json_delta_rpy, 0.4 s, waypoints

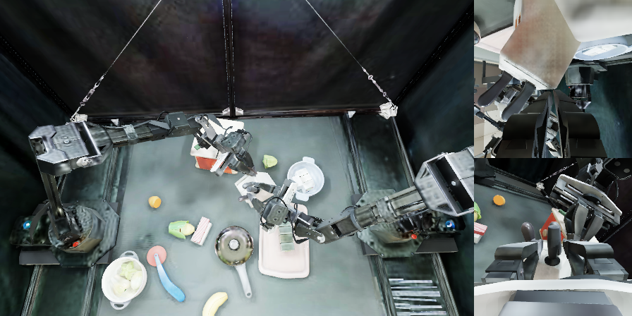R 80 -53 153, 61 75 -24, 74 -44 50, 26. L 133 -58 147, -50 -73 -46, 82 -57 3, 0. Camera -168 -14 882, 43 0 -90, -3 -100 -2

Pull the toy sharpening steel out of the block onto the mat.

{"right": {"position": {"x": -0.3, "y": 2.0, "z": 2.7}, "rotation": {"roll": 0.8, "pitch": 0.2, "yaw": 0.0}, "grip": 0.37}, "left": {"position": {"x": -1.0, "y": 8.6, "z": -27.4}, "rotation": {"roll": 3.1, "pitch": 0.5, "yaw": -0.5}, "grip": 0.01}}
